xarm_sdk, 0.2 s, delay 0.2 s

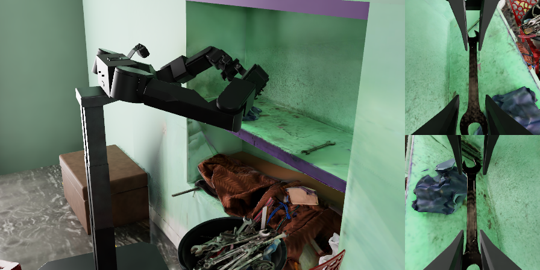R 552 -103 167, 44 73 -51, 77 -1 64, 20. L 547 -1 179, 40 -77 -51, -77 2 -64, 33. Camera -327 -1708 626, 35 87 -34, 93 -37 0
right.set_servo_cartesian([552.1, -103.0, 167.3, 128.7, -34.6, 124.4])
right.set_gripper_position(172)
left.set_servo_cartesian([547.2, -1.1, 178.8, -128.3, -35.4, -128.0])
left.set_gripper_position(281)

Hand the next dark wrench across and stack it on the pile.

right.set_servo_cartesian([556.7, -147.4, 162.2, 129.2, -35.7, 121.4])
right.set_gripper_position(0)
left.set_servo_cartesian([540.1, 60.3, 191.2, -128.3, -36.5, -123.7])
left.set_gripper_position(286)
